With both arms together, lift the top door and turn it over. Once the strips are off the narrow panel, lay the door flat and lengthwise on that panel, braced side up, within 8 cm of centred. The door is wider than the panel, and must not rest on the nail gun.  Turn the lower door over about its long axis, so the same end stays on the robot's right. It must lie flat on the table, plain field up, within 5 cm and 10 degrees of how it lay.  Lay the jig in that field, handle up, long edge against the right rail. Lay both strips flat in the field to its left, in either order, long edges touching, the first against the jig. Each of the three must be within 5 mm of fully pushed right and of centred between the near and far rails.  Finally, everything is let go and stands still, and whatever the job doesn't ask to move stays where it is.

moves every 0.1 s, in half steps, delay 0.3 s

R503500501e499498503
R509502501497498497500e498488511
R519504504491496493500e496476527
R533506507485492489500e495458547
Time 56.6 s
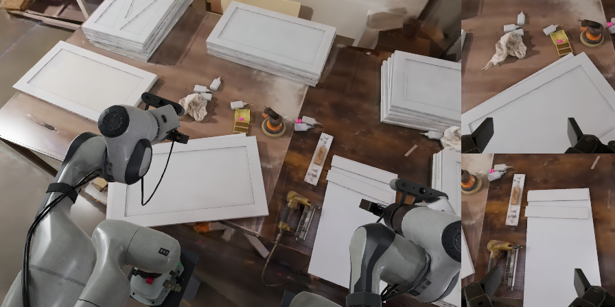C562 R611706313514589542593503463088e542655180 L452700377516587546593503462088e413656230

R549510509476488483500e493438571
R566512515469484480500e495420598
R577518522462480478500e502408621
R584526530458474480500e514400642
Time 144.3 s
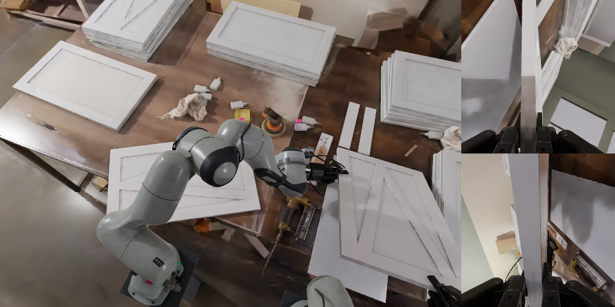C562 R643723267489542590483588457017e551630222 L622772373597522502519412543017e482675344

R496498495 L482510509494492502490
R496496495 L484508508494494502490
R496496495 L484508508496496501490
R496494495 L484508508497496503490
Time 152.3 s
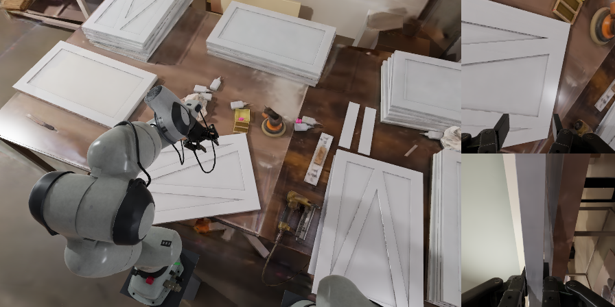C562 R638792248492505599500600494017e641678217 L480749391546589498585457529056e436627291

R470516501508504505490 L456498502502508510500
R470516501508502505490 L460498502502508510500
R472516500508502505490 L465496503501508508500
R472514500508502505490 L467496502501508508500
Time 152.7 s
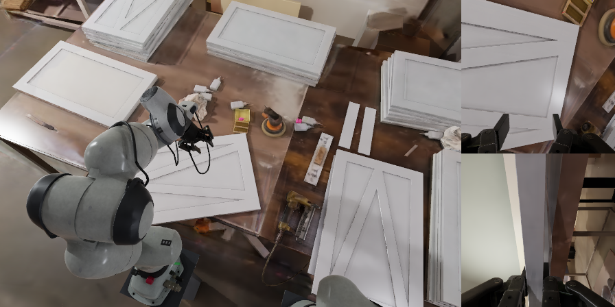C562 R638793247492505600500600495017e641679217 L475750391543590498587459529056e436627291

R472514500508502505490 L465494503501508508500
R473512502508502503490 L465494503501506508500
R477506502506502504490 L471494503501506508500
R484502502 L477492502503506507500
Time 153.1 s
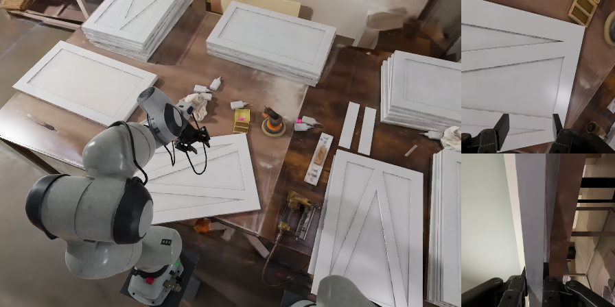C562 R637794247492505600500600495017e641680216 L472751391542591497587460528056e436627291

R490502502 L482492503503508507500
R492502501 L484490504503508507500
R492502501 L483490506503506507500
R492502501 L485490506502506506500
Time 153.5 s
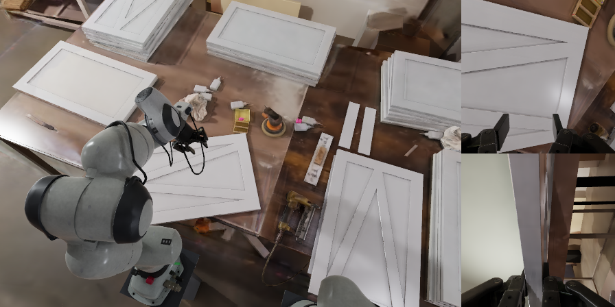C562 R635795247495501600498600499017e642683214 L470752390542591497588461528056e435627291

R492502501 L487492505501504504500
R494502502 L491492505
R494502502 L497494503
R496502501 L500496504
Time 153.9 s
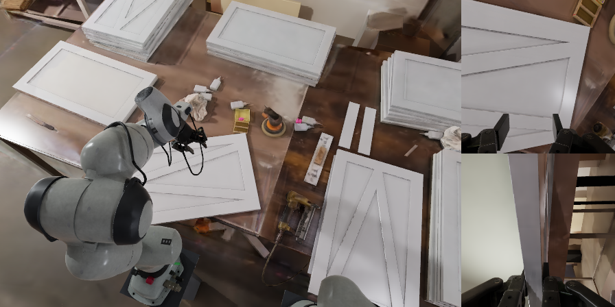C562 R635794247495501600498600499017e642683214 L469751390540592498589462526056e435627290

R496502501 L501500504
hold
hold
hold
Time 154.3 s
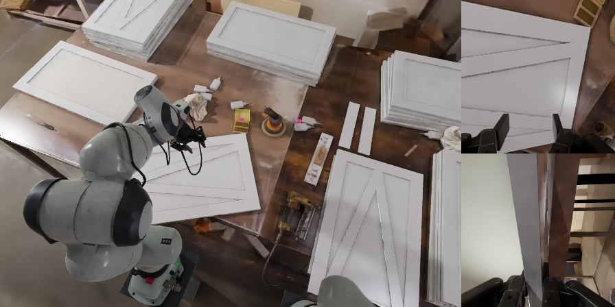C562 R634794247493500600498600499017e642683214 L468750391539592498589463525056e435627289

L501502502
L501502502
L501502504
L501504504
L503504501
L503504501
L503504501
L503504501
L503504501
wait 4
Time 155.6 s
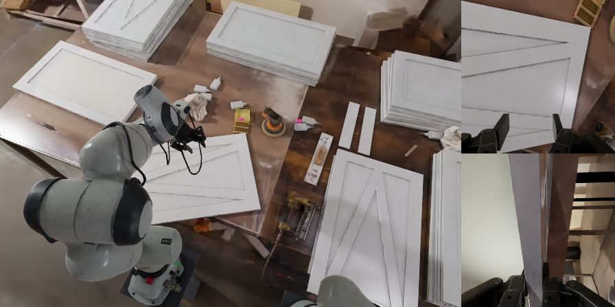C562 R634795247492501600498600498017e642683214 L468750391539592497589463525056e435627290

hold
hold
hold
R504500499500500500540 L478504500501500504533
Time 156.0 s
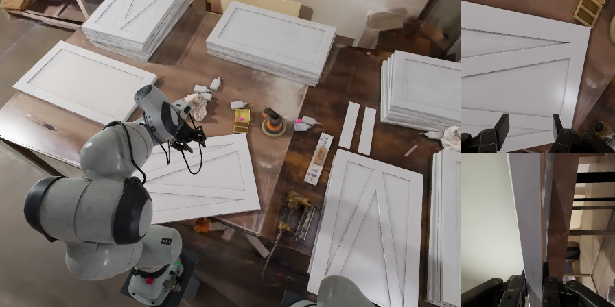C562 R634795248492502600498600498017e642683214 L468751391539592497589463525056e435627290

R504500499500500500540 L456508498500502506533
R504500499500500500540 L428514496502502510531
R504500499500500500540 L407520493502502510518
R503500501502500499540 L420518492501502508500
R506498476503500501537 L418522489501502508500
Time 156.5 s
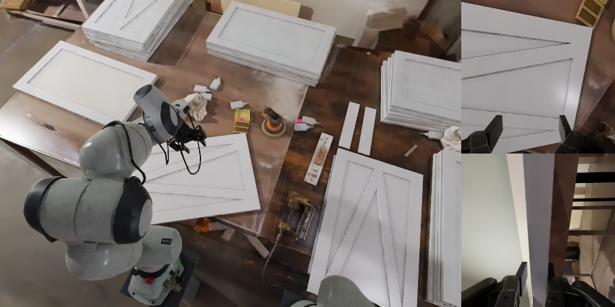C562 R634795247493502600499600498034e642683214 L465751391538593497590464525077e435627290

R507498450503500501525 L415522486502504510500
R507498446503500501513 L428520487501504508500
R508484433 L422522487502504510500
R509470424 L416524487502504510500
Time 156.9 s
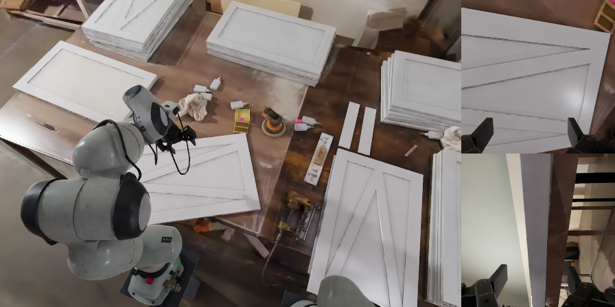C562 R634795246493503600499600497080e642683214 L453753391534594497592468524088e434627291

R507470435505500502500 L427520489502504510500
R508448460501500504500 L430520491504502509500
R507426484 L433520492504504509500
R506404504498496507500 L429522493504504509500
